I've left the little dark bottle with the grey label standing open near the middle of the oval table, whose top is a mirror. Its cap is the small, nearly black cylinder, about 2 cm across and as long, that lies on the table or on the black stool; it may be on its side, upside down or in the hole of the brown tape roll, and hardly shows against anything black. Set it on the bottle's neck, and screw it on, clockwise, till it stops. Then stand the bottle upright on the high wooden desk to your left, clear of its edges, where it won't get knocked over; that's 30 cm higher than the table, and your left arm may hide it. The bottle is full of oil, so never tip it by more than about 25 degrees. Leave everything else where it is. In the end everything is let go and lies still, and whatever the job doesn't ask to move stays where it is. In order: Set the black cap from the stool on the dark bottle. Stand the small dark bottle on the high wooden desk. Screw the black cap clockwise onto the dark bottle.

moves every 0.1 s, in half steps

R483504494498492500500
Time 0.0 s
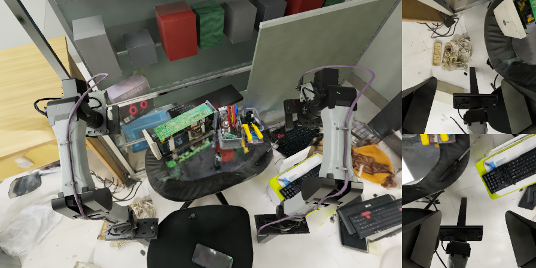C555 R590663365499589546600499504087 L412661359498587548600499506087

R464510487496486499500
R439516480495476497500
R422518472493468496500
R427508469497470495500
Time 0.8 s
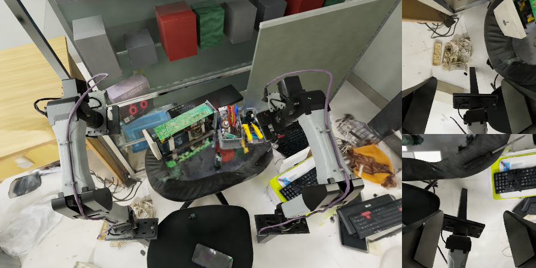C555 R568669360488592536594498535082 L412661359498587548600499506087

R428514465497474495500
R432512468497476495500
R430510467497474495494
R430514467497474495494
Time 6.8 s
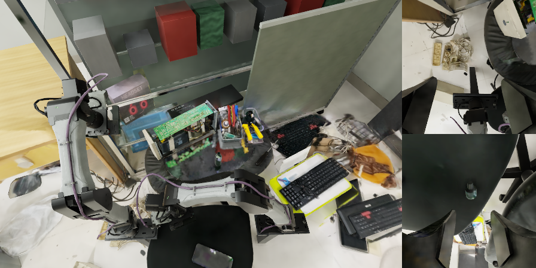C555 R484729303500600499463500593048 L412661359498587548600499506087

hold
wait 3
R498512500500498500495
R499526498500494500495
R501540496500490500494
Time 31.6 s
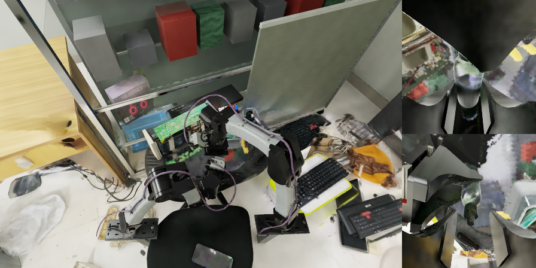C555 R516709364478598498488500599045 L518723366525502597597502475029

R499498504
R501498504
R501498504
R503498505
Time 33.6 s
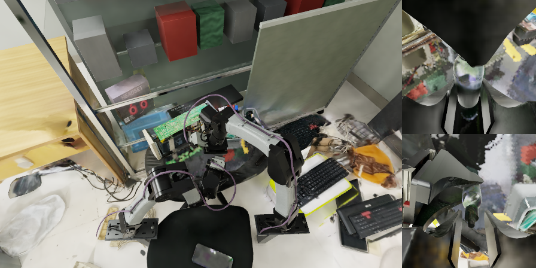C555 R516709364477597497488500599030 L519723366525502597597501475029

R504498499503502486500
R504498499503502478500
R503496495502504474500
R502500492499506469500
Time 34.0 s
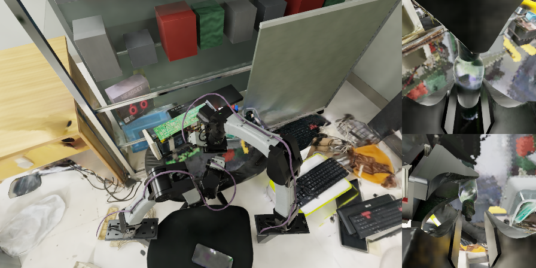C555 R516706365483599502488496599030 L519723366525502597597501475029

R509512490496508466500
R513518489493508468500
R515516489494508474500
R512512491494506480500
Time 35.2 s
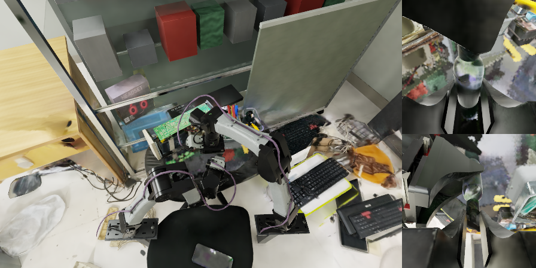C555 R517707364498600501492499600017 L519723366525502597597501475029

R500506498499500498493
R500512498
R500518498
R502518499498542500490
R502516500498586500490
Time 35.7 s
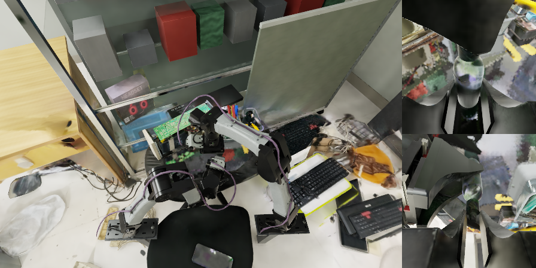C555 R517707364499600502500498600017 L519723366525502597597501475029

R502516500498622501490
R500516498497640503490
R500516498497650505490
R500516498497654505490
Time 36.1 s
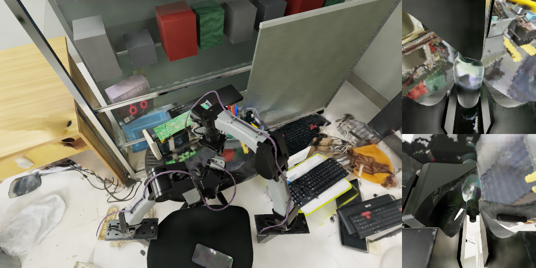C555 R518708364500600504559496581017 L519723366525503597597501475029

R500514498495656505490
R501512496495656505490
R501510496495656505490
R503510497497656503490
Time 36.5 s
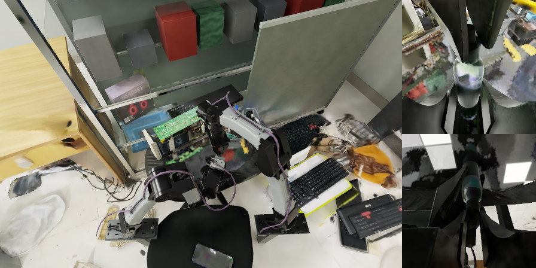C555 R518708363502600504596498528017 L519723366525503597597501475029

R503510497497658503490
R503510495497658503490
R501510494497660503490
R501510494497662503490
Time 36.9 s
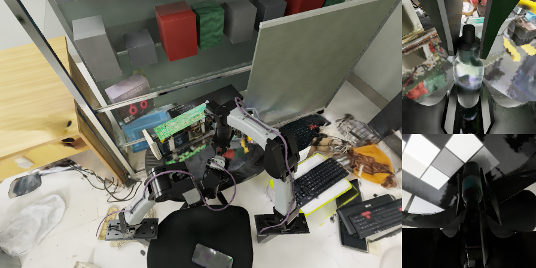C555 R519708363502600503586500450018 L519723366525503597597501474029

R501510496497664503490
R503510497497666503490
R502508499497624503490
R506508499497580503490
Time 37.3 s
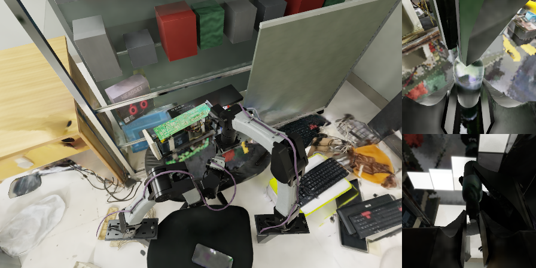C555 R518709362502600501538500407017 L519723366526503597597501474029

R506508499498544501490
R506508499498528501490
R506508499500520502490
R506508499500516502490
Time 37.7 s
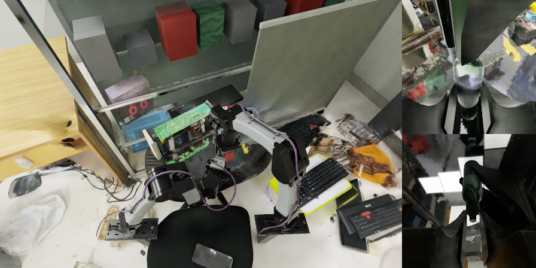C555 R518709362502600500526500404017 L519723366526503597597501474029

R506508499500512500490
R504506499498506500490
R504506499
R506506499
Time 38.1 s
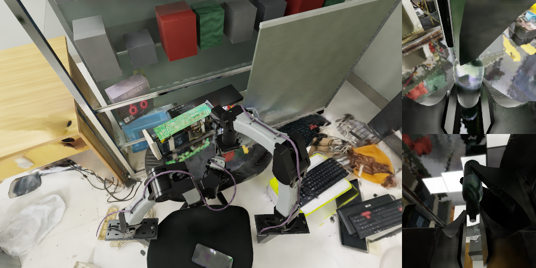C555 R518709362501600500523500403017 L519723366526503597597501474029

R504506499
R505506497
R505506497
R504502499499500498514
R502498499499500498512
R506502501499498498510
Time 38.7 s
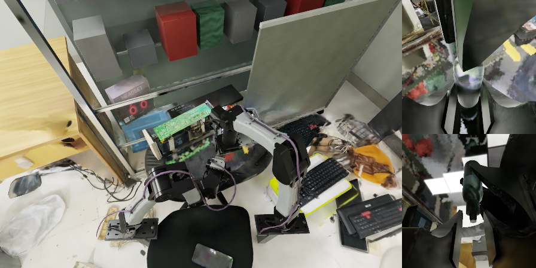C555 R518709362501600500520500402028 L519723366526503597597501474029

R509504506
R509502504500446498500
R507502504500398498500
R507498504500356500500
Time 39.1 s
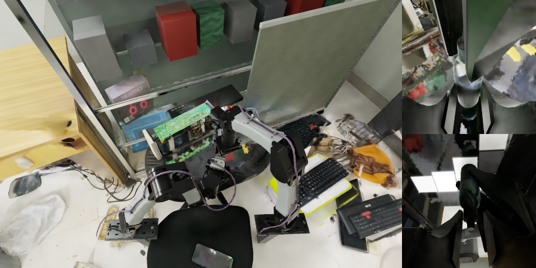C555 R518712361503600498541497409028 L519723366526503597597501474029

R504486509503334503500
R507478506503370503494
R510476502503414503494
R511478498502448500488
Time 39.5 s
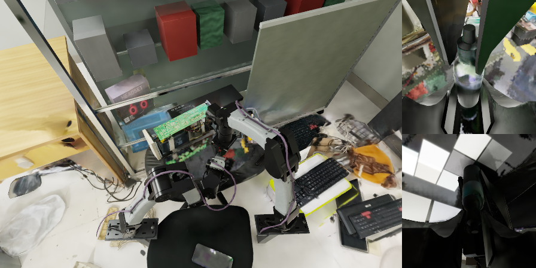C555 R518712362502600500579498439023 L519723366526503597597501474029

R508480502502466500488
R505480505502476500489
R505482505502478500490
R505482503504482501494
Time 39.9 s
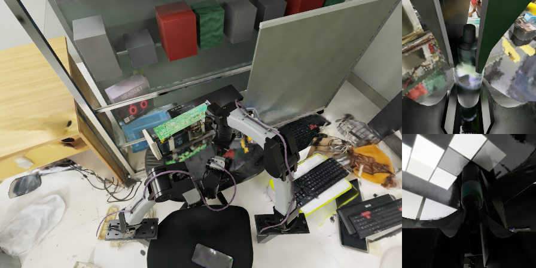C555 R519711362502600499585498447018 L519723366526502597597500474029

R505484503504486501494
R505490503504490501494 L498504500
R503494503504494501504 L498506500
R503494503504544501500 L496508499
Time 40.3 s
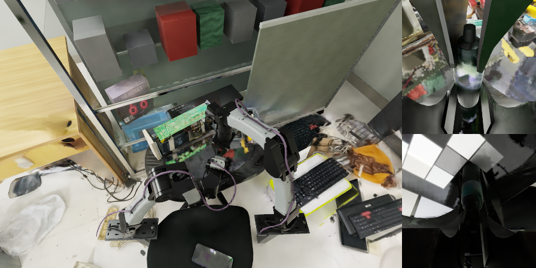C555 R519711362502600499587498450018 L519722366526501597597500474029

R503494503504594501500 L496506499
R503496503504638501500 L496506499
R503492505505664503500 L498504500
R503492507505632503500 L496502501
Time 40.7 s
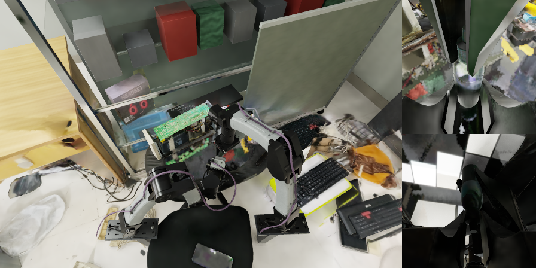C555 R519711362503600499552497415018 L519723366526502596596501474029

R503492507503590503500 L495504503
R501492506503554503500 L495502503
R501492506505536503500 L495502503
R501492504505528503500 L496502501
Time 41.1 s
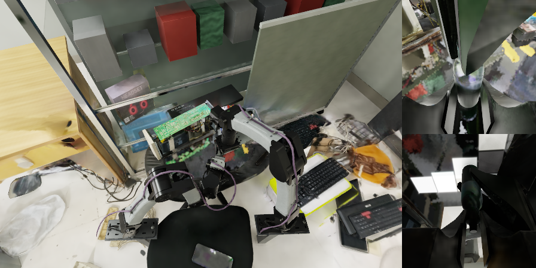C555 R519711362503600498532497405018 L519723366526502597597500474029

R503492503505524503500 L496502499
R501492502505518503500
R501492504503514503500 L496502499
R501492504504508501500 L496502499
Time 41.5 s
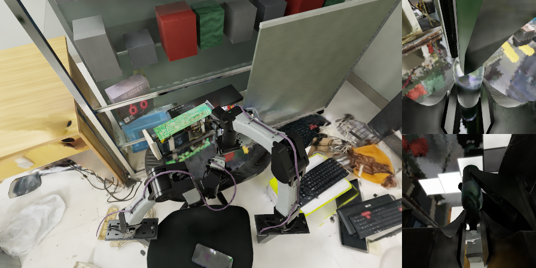C555 R519711362502600498525498403018 L519723366527502596596500473029

R499492504 L496502499
R500494502 L496502499
R501494504 L496504499
R501494504 L496504499
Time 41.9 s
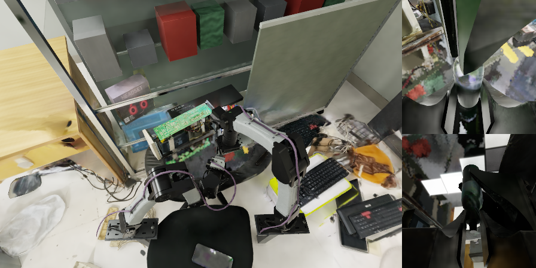C555 R519711362502600499523498403018 L519722366526502596596500474029

R501496502 L496506499
R501496502 L496506499
R500496502 L496506499
R501498502 L496504499
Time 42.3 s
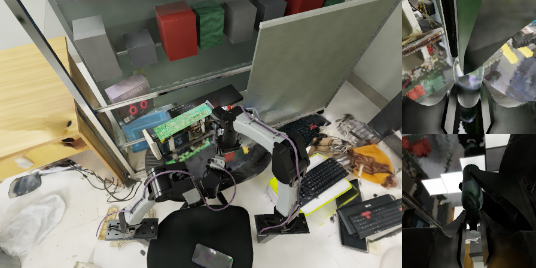C555 R519711362502600499523499403018 L519722366526501596596499474029

L496506499
L496506499
L496506499
L496506499
R501500502500498500514 L496506499
R501500502500498500513 L496506499
R500500502500500500509
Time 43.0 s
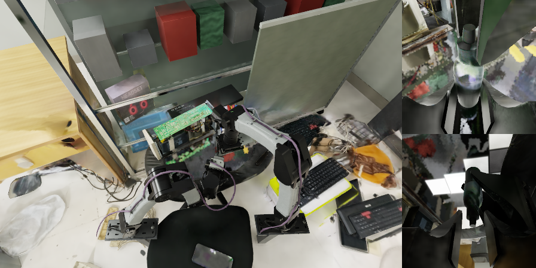C555 R520708363502600503522503403030 L517723366523502597597501477029

R495514497494498501500 L513496499
R491522494490498500500 L515496499500506498490
R491522494490498500500 L515498499500506498490
R491504494495498503500 L513498499500506498490
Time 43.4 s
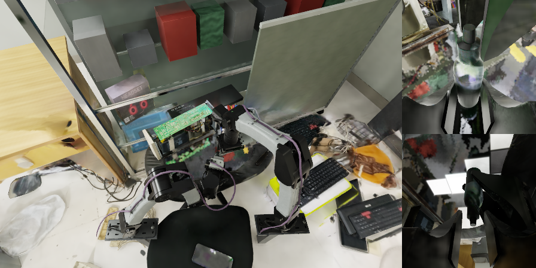C555 R520708363502600503522503403030 L517723366522502597597501478029

R491484494500498508500 L513498499500506498490
R511454496506494512500 L513498499
R530432497511490515500 L511498498
R528434496511492515500 L510498500
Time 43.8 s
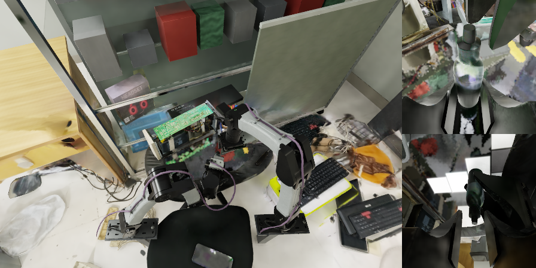C555 R522705365500600506523506403030 L517723366522502597597501478029

R547446490504488509509 L510498500
R564470482496482501509 L510498500
R576484483490480498506 L511498498
R583482478490476498507 L504484499
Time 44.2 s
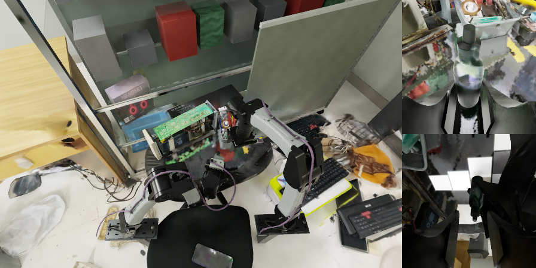C555 R532700367499600508528508404040 L517723366523503597597501477029

R584478472492474498507 L499470498
R579478469492474498500 L494458499
R575482468490474498506 L482432496
R571486469490474498506 L468406497503498495490
